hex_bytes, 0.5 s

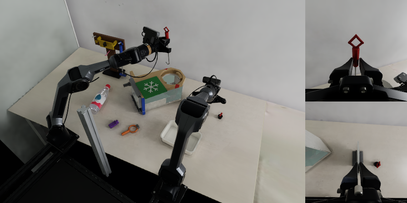R 298 876 781, 16 87 47, 95 0 -32, 4. L 68 600 935, 67 12 73, 74 -4 -68, 17. Camera 993, 0 75 66, 100 0 0

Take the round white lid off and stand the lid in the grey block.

8048008047F57F8805B72800800800800800800FFF
